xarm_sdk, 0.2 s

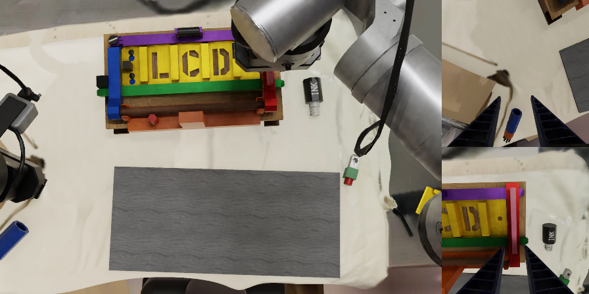R 499 -100 111, 12 -4 -99, 5 -100 5, 32. L 329 298 101, 13 1 -99, -43 -90 -6, 48. Camera 304 1 749, 10 -3 -100, 0 -100 3
right.set_servo_cartesian([498.5, -99.8, 110.6, 177.4, -6.6, 3.2])
right.set_gripper_position(263)
left.set_servo_cartesian([328.6, 297.9, 100.8, -176.5, -6.4, -25.7])
left.set_gripper_position(393)

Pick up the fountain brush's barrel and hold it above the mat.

right.set_servo_cartesian([498.5, -99.7, 110.6, 177.4, -6.7, 3.2])
right.set_gripper_position(262)
left.set_servo_cartesian([307.7, 307.6, 99.1, -176.6, -5.4, -28.6])
